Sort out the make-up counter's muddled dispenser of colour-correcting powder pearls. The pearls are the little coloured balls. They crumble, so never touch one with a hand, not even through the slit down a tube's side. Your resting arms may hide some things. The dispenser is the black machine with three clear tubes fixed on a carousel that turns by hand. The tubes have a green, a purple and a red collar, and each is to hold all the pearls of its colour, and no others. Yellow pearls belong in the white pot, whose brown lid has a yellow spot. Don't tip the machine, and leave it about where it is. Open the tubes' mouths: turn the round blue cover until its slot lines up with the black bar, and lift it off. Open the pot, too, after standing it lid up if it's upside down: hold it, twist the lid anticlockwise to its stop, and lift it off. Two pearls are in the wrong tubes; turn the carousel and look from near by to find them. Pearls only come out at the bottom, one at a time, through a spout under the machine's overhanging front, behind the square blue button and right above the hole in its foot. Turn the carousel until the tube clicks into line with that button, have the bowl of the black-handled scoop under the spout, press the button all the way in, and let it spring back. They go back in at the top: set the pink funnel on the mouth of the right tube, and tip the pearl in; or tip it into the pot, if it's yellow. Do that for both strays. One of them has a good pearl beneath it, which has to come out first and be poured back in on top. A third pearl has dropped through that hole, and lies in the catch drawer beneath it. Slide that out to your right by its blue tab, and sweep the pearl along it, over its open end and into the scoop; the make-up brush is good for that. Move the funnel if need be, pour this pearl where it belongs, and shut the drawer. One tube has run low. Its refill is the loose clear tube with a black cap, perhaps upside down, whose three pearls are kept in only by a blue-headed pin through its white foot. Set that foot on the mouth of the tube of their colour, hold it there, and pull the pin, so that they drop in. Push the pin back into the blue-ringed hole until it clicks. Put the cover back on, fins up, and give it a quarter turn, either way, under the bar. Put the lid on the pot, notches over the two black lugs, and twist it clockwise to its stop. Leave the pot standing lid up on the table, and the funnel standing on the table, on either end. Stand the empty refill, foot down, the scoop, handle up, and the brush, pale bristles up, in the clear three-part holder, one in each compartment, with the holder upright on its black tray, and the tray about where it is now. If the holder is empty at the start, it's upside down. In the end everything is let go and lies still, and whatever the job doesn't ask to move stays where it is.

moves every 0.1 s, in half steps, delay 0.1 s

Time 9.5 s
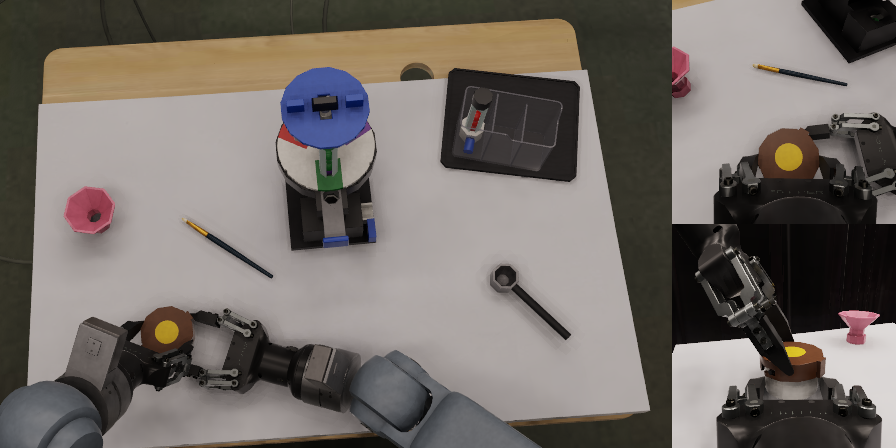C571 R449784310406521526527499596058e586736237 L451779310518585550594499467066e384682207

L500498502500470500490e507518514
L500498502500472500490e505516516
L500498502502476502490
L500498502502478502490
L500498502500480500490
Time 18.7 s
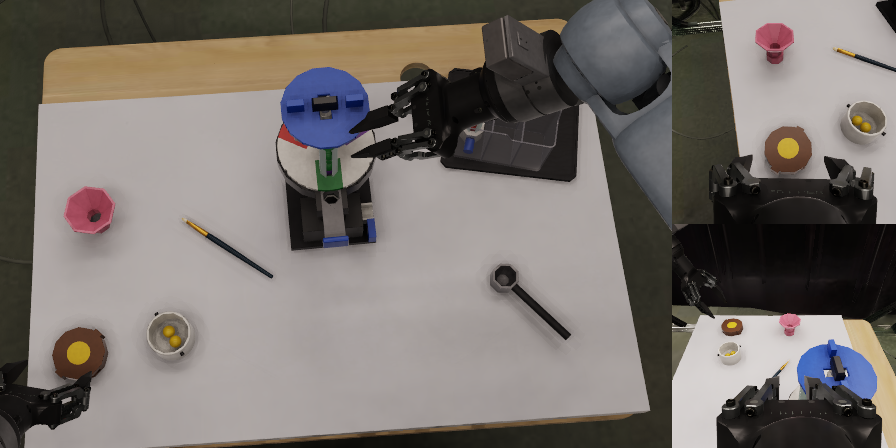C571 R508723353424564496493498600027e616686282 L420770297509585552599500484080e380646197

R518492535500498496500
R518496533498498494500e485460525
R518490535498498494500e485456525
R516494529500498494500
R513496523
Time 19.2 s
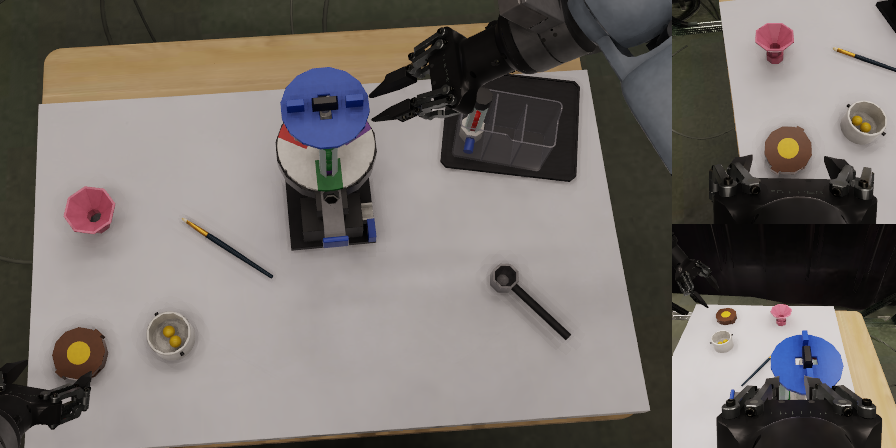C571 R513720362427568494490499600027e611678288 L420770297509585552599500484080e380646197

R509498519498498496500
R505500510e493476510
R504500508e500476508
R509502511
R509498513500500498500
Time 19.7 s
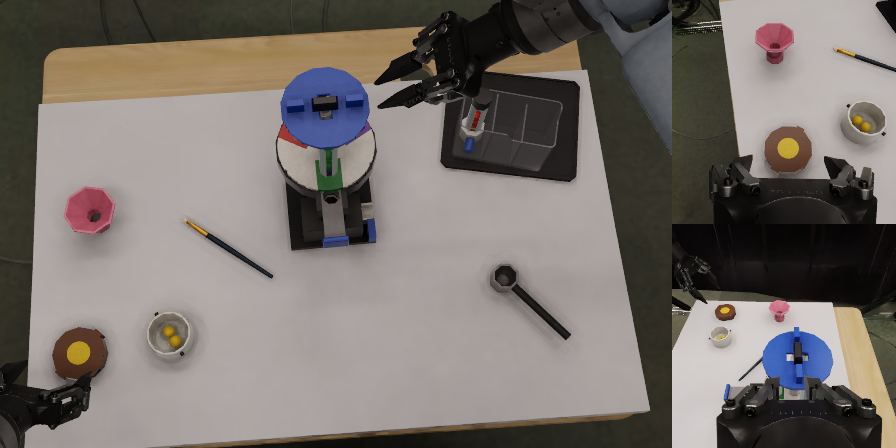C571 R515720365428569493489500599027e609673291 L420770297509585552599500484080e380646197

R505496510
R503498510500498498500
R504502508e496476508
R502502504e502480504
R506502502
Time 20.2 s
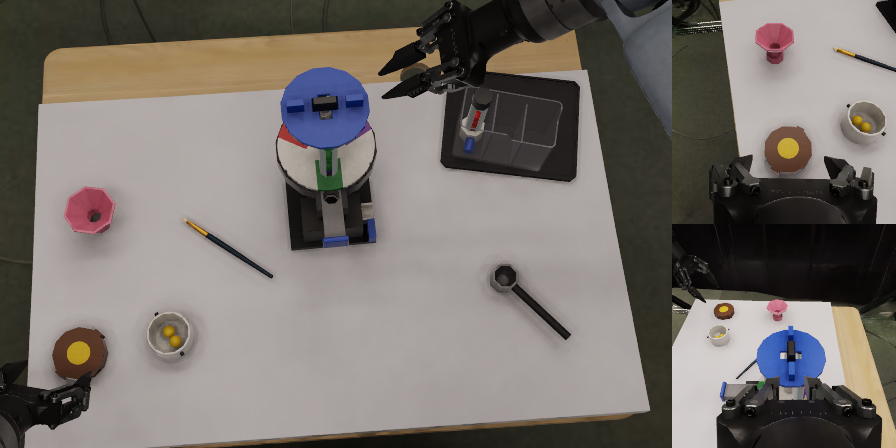C571 R515719368429570492488500599027e607670292 L420770297509585552599500484080e380646197

hold
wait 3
R494506500
R488512499
R474524497
R464536496
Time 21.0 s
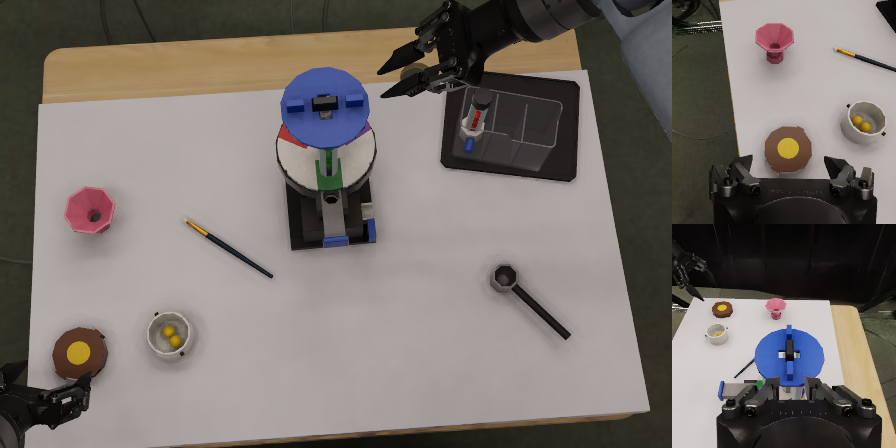C571 R514720368429570492489499599027e606669293 L420770297509585552599500484080e380646197

R464536494
R470530494e488500505
R482522497e494494504
R488514499
R492504502500500500488
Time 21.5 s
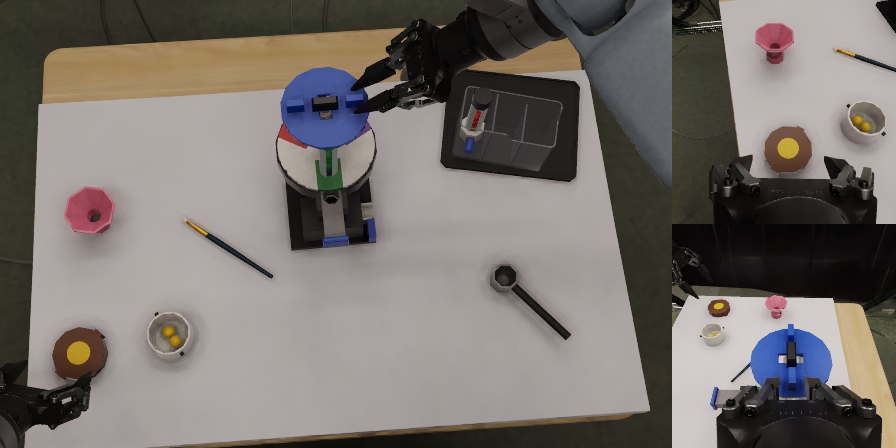C571 R508728367429570492488500599027e603671294 L420770297509585552599500484080e380646197

R494500500500500500488
R498500500500500500492
hold
hold
hold
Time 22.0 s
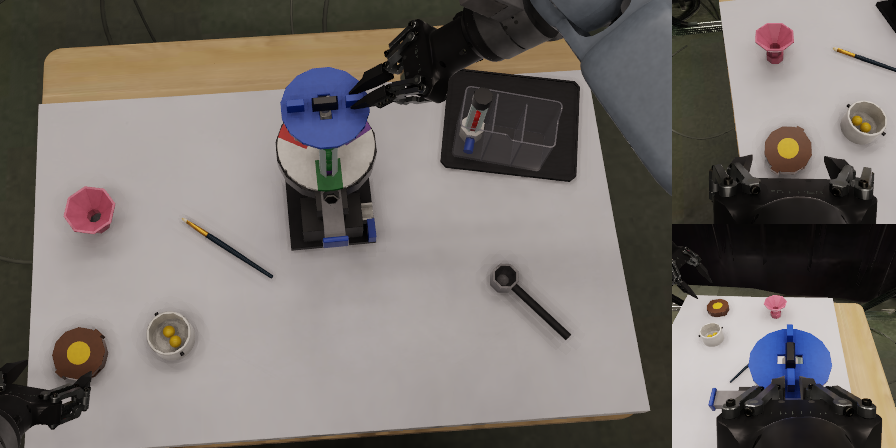C571 R507728367429570492488500599016e604671293 L420770297509585552599500484080e380646197

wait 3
R498498494500510500500
R501498490500518500500
R499500478500524500500
R495500472500532502500
R492498468500534502500
R490498467500532500500
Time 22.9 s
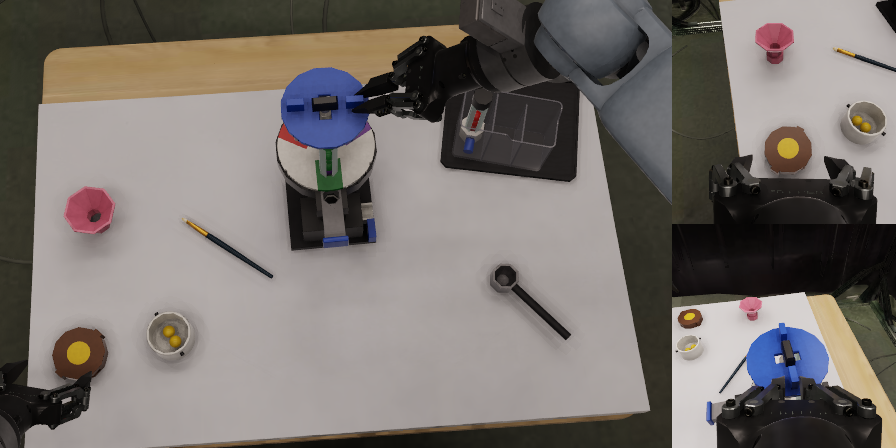C571 R508728366430571510514500599016e615674287 L420770297509585552599500484080e380646197

R485494473500532502500
R485496477500534502500e539468482
R487498479500534500500e536430496
R495498484502534496500
R491500483502534498500
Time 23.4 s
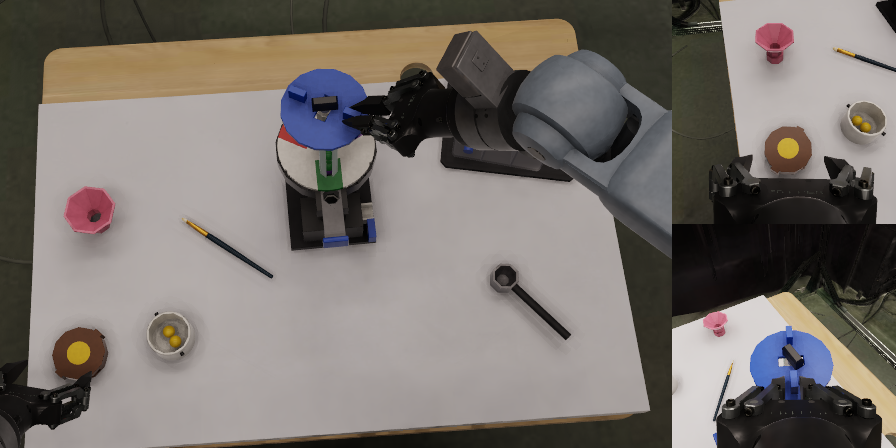C571 R506728363437570533547501588016e623672282 L420770297509585552599500484080e380646197

R489502479500532498500
R487500481500534500500e492502508
R483498485502534500500
R481500483500534500500
R481498487500534502500
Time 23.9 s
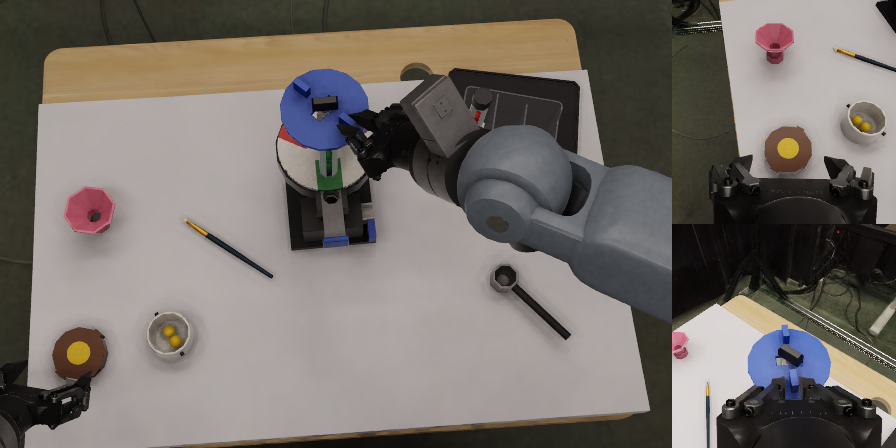C571 R504728361454571553575499566016e621671283 L420770297509585552599500484080e380646197

R481496489500534502500e460496528
R483500489500536502500e452488532
R486496495502534500500
R484500493500534500500
R486502495498536500500
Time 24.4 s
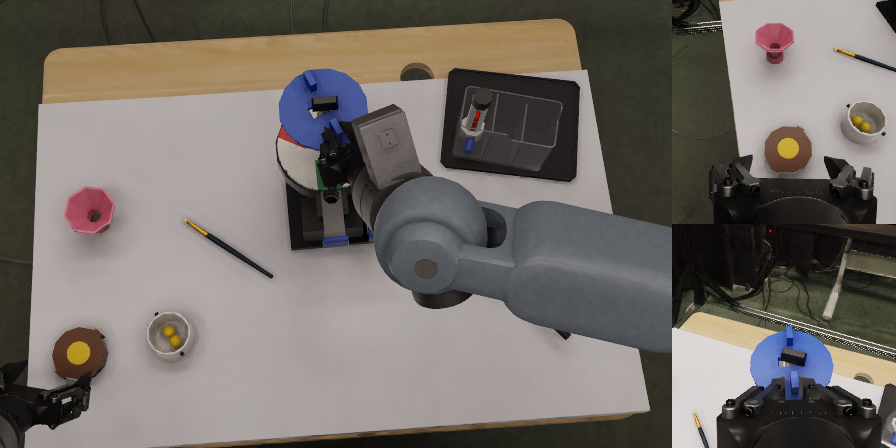C571 R501728359474570567593499537016e609674290 L420770297509585552599500484080e380646197

R486500499498536502500
R490500501500530502500
R492502500500522500500
R498502502500512500500e479482511
Re498478508
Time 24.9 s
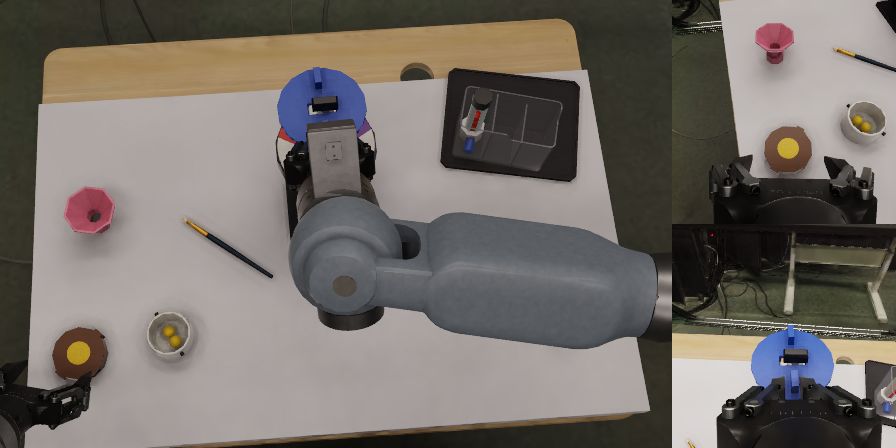C571 R499728359492570571599499512016e595678295 L420770297509585552599500484080e380646197

R504498504500500500485
R502502500500500500485
R502500500500500500493
R502500500500500500493
R502500500500500500493
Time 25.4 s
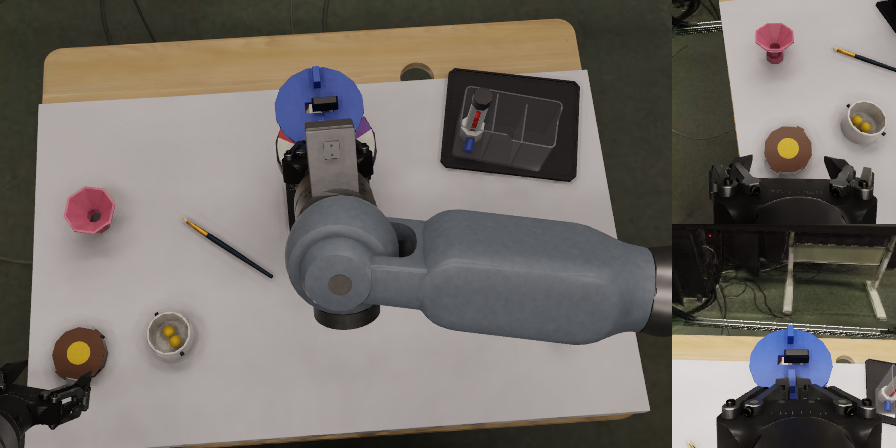C571 R499728359492570571599500512008e594675296 L420770297509585552599500484080e380646197

R506500500
R512500503
R512500503
R512498501e512464505
R506498500e508464506
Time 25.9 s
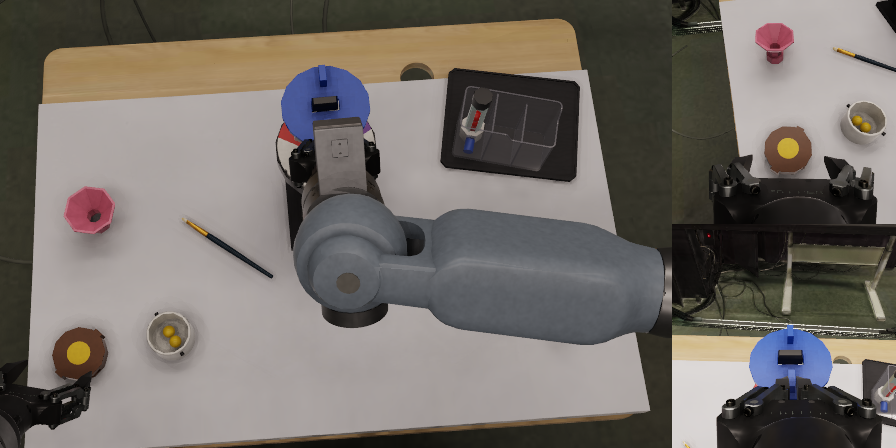C571 R501728359492570571599500511008e596674295 L420770297509585552599500484080e380646197

R504498500
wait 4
R498500502
R494498502
R496498502
Re496482504
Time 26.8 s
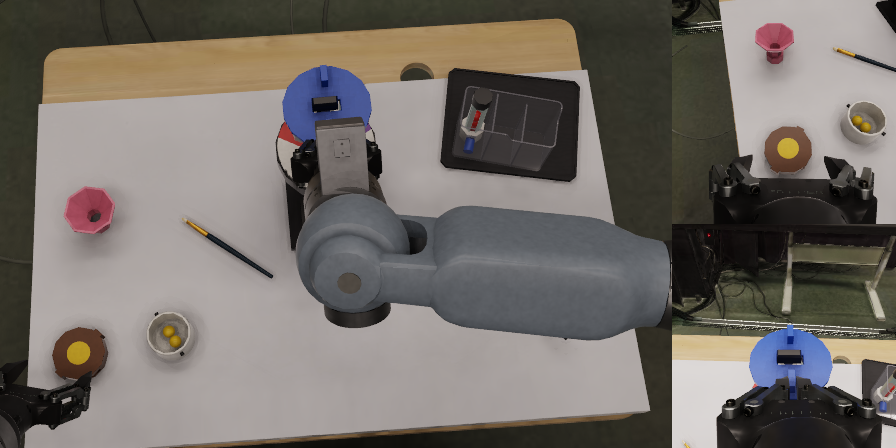C571 R501728359492570571599500512008e596670296 L420770297509585552599500484080e380646197

Re498482504
hold
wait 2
R498498502
R498496504
R498492504
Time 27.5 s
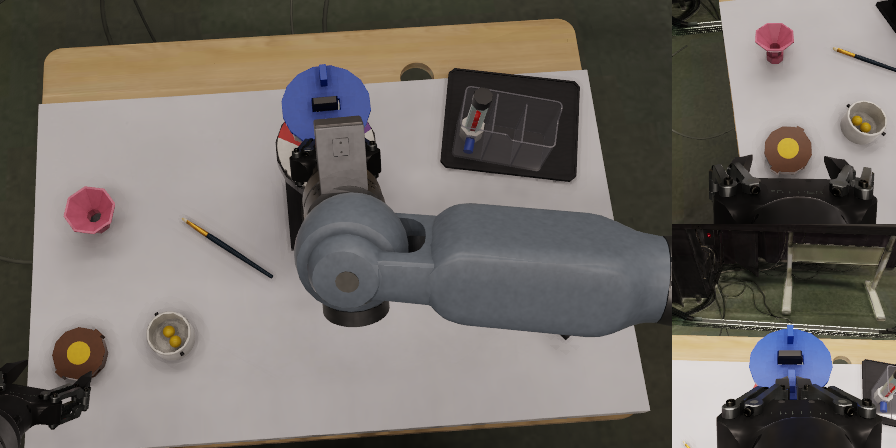C571 R501727359492570571599500512008e596667297 L420770297509585552599500484080e380646197

R500490504e496462506
R500486504e496452508
R500482506
R500484504
R500500500500500500493
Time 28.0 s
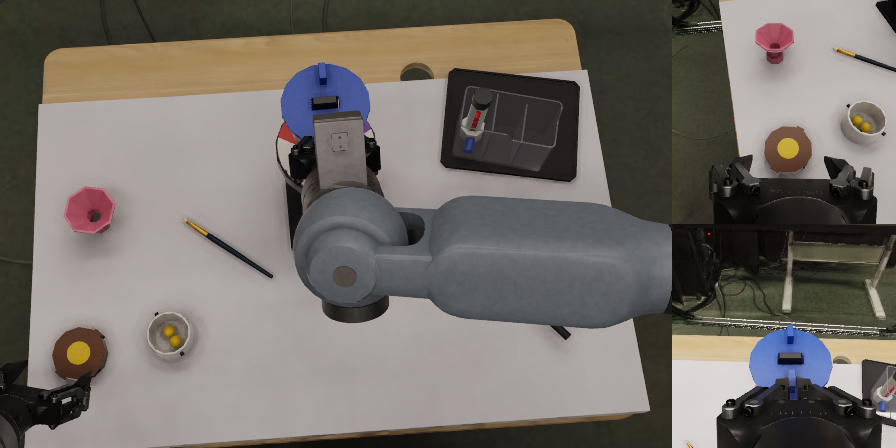C571 R501726359492571570599500512008e596662298 L420770297509585552599500484080e380646197

R500500500
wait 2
R500494500
R500490500
R500488500
R500488500e498462504
R500486500e496452504
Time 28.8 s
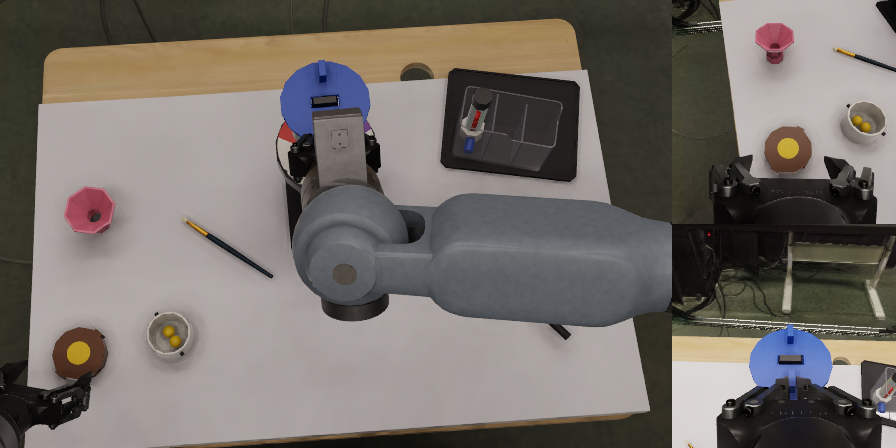C571 R501725359492571570599500511008e595660298 L420770297509585552599500484080e380646197

R500482502
R500486500
R500490498
R500490498e496466502
R500494500e496466502
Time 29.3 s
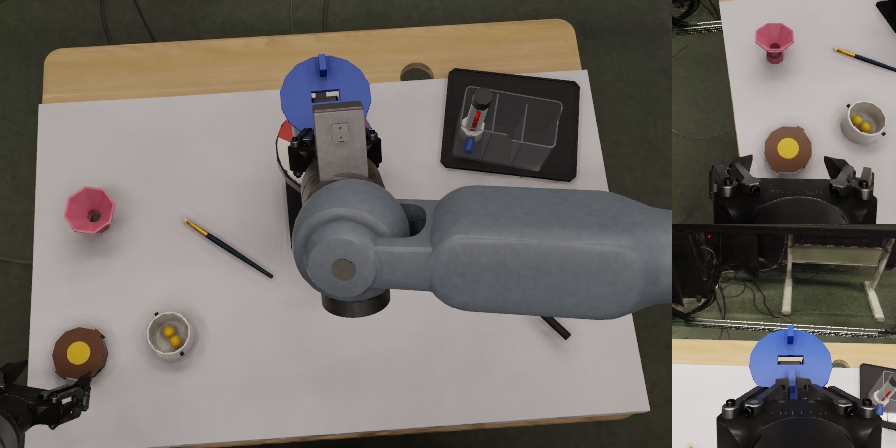C571 R501722359492571570599500511008e595654298 L420770297509585552599500484080e380646197

R498494502
hold
hold
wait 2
R510490495500494500493
R523480489500490500493
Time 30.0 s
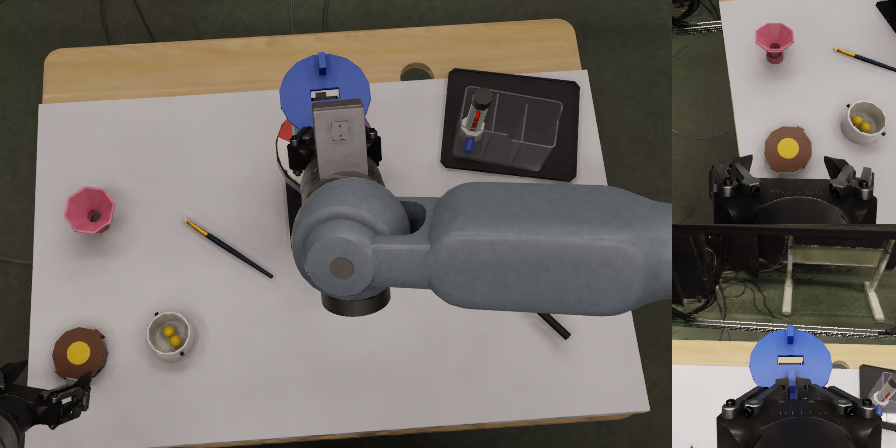C571 R501720359491571570599500512008e596650298 L420770297509585552599500484080e380646197

R545484478500480500493
R556492469500472500493e602480455
R552498473500478498493e584486458
R546500468500476498493
R554504465500470500493
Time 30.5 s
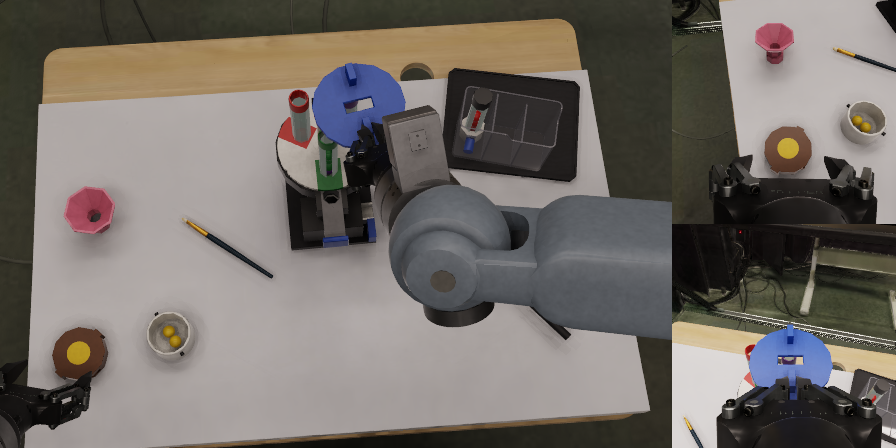C571 R512718354479571567595499531008e615646289 L420770297509585552599500484080e380646197

R550504473500478500493
R542512468500476500493
R544520460500468500493
R542522472498482498493
R530528470498482498493
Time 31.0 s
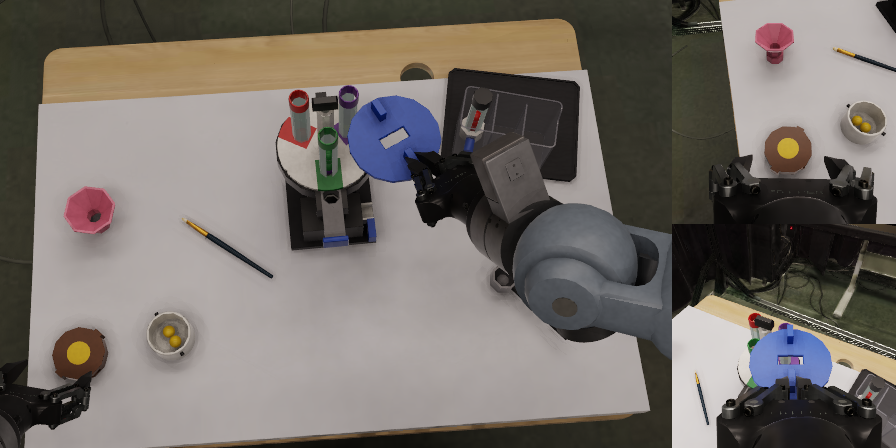C571 R524721347463571560585500553008e635647273 L420770297509585552599500484080e380646197

R528538461500470500493
R534538470498480500493
R526542469498482500493
R520548461500472500493
R526550465498480498493
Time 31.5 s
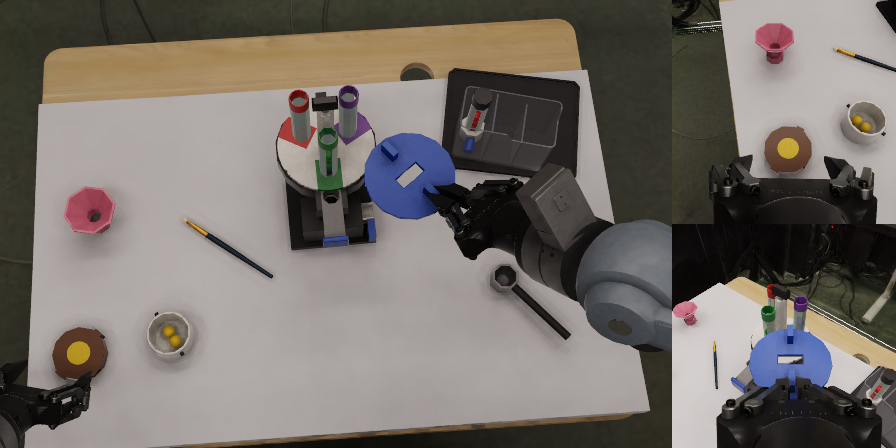C571 R529729338450570551571499571008e644649262 L420770297509585552599500484080e380646197

R526546471498480498493
R524550465498472500493
R529548474498480500493
R527548473500482498493
R526552463500474498493
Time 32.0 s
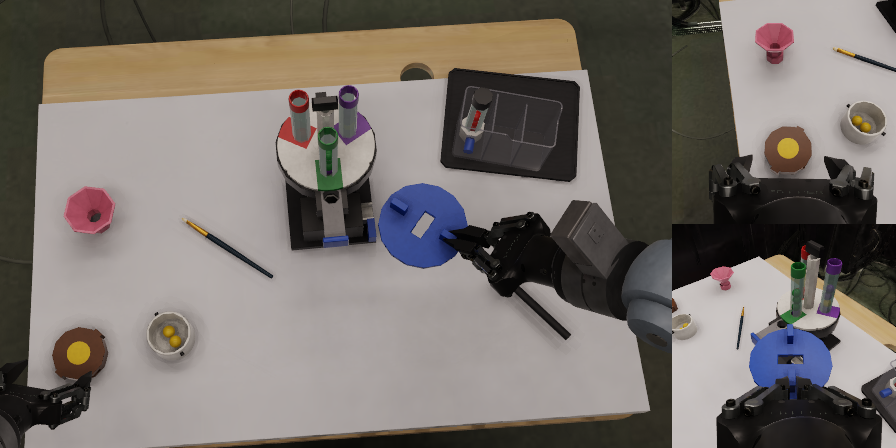C571 R535741330441571538554499584008e648651255 L420770297509585552599500484080e380646197

R526548469498480500493
R527548473498480500493
R526554465498474500493
R527548473498480498493
R527548473500480498493
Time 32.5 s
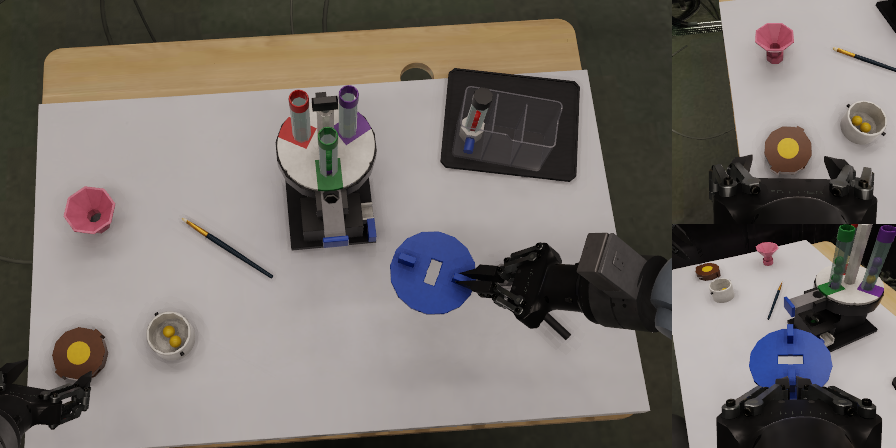C571 R540753321434571523533500594008e649652253 L420770297509585552599500484080e380646197

R526552465500474500493e500520500
R526550467498480498493e500522500
R523546473500480498493
R524550467500474500493
R526548471498478498493
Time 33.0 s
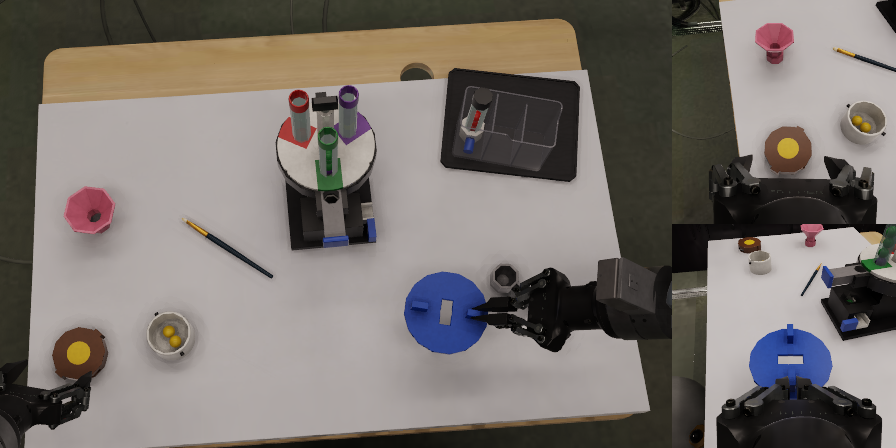C571 R545764312430571508511499599008e648656255 L420770297509585552599500484080e380646197

R525548475498482498493
R519544475500480500493
R521544473498482498493
R515526487500492498493e498516502
R508524494500496498493e498518500
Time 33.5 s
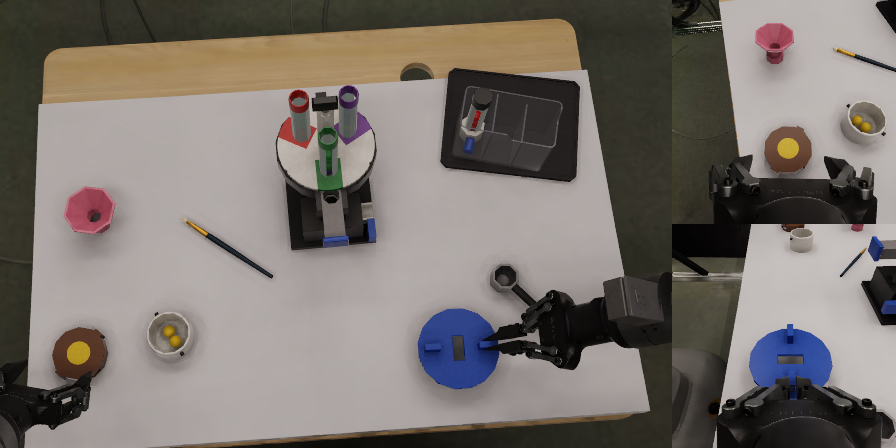C571 R550775306430571496494500600008e646659259 L420770297509585552599500484080e380646197

R504526494
R502524496
R502520498500498500493
R502516498
R504514498
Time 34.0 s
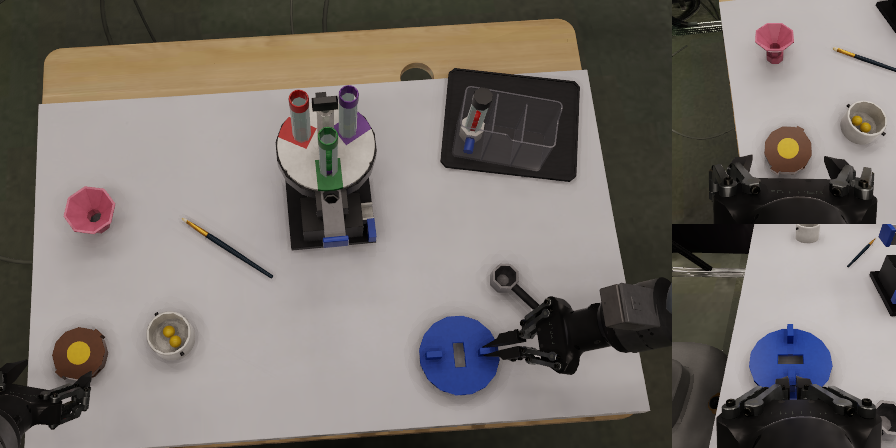C571 R551780305430572494492500600008e645662260 L420770297509585552599500484080e380646197

R502514496
R502516498
R502516498
R502512498
R500506498
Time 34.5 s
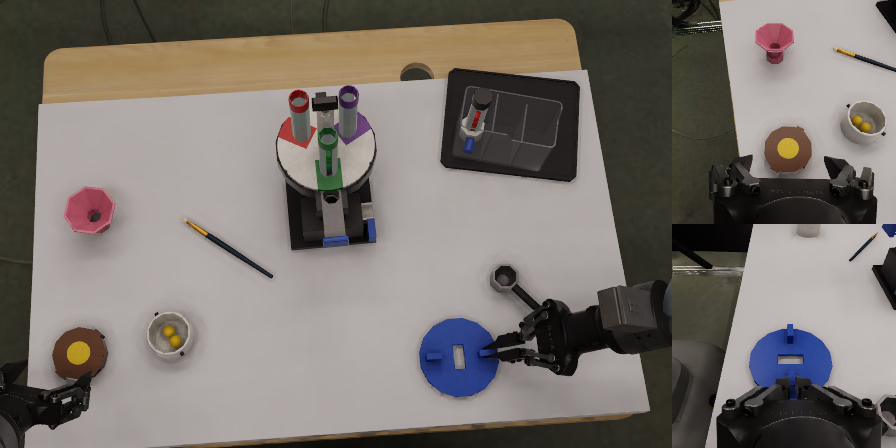C571 R551783305430572494492500600008e644663261 L420770297509585552599500484080e380646197

R500504498
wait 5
R502502498500498500517
R502502498500498500517
R500500500500500500514
hold
